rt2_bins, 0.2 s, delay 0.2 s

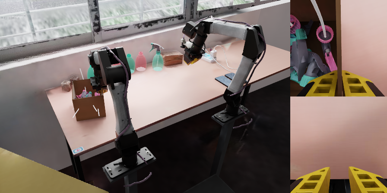R 290 -249 200, 33 0 -94, 0 -100 0, 25. L 420 241 104, 32 -10 -94, -30 -95 0, 3. Camera -559 590 739, 71 -45 -55, -54 -84 0

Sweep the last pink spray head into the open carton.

0 128 128 128 128 128 128 191 128 128 128 129 129 129 175
